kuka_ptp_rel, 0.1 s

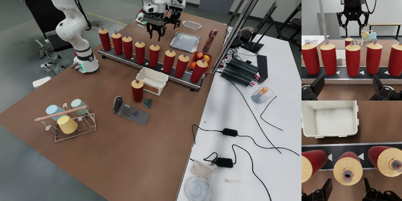R joints 14 0 14 -116 0 116 117, 481 -280 300, -1 -1 -100, -100 -3 1, 60. L joints -13 20 -25 -117 -103 133 140, 482 -2 276, 2 -97 -26, -100 -3 0, 88. Camera 835 -1113 772, -22 55 -81, 89 45 6

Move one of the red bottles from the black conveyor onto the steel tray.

R: PTP_REL {A1 0.03, A2 0.16, A3 0.02, A4 -0.41, A5 -0.04, A6 0.59, A7 0.07}
R: GRIP(60.0)
